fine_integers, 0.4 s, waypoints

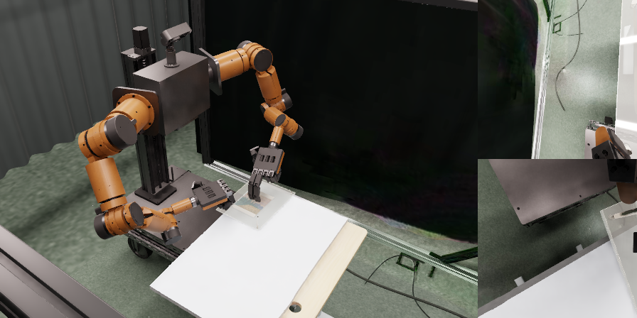R 271 -111 35, -1 33 -95, -91 -38 -12, 21, tips -94 -80 142, -85 -100 144, -61 -115 140, -37 -90 42, -19 -109 34. L 339 156 32, -9 41 -91, 72 -61 -35, 151, tips -95 46 167, -185 204 102, -161 229 98, -37 91 43, -18 109 35. Camera 1210 -1358 1351, -46 68 -56, 83 56 0
27058,-11106,3481,-23948,15583,2745,2130,-9402,-8049,14194,-8541,-10002,14385,-6060,-11458,14033,-3729,-9019,4230,-1937,-10934,3406,33936,15585,3237,-24856,-10844,-1213,15100,-9460,4596,16698,-18466,20429,10156,-16115,22852,9795,-3705,9071,4285,-1843,10910,3513

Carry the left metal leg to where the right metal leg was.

27221,-11297,3921,-24442,15563,3046,3297,-9377,-7751,14516,-9351,-11164,14906,-6882,-12747,14617,-3723,-9030,4274,-1941,-10957,3441,33913,15588,3230,-24849,-10843,-1216,15100,-9410,4601,16692,-18485,20444,10134,-16145,22881,9769,-3700,9074,4306,-1844,10914,3521
